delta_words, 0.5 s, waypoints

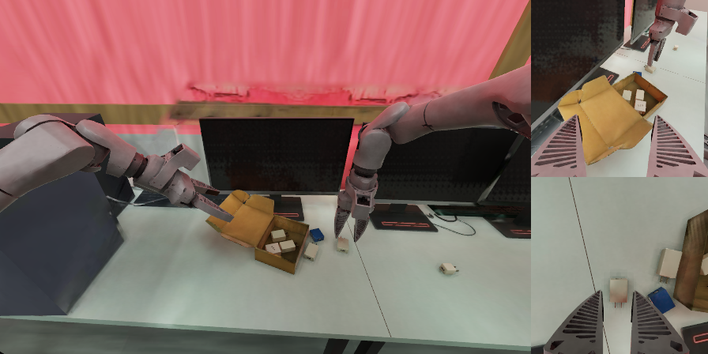R 272 546 496, -1 100 -4, -96 0 28, 50. L -126 411 489, 63 71 32, 46 0 -89, 119. Base. Camera 607, 0 54 84, 100 -1 0

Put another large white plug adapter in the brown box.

R left 3 down 35 ccw 1 open 2 L right 0 B500500500
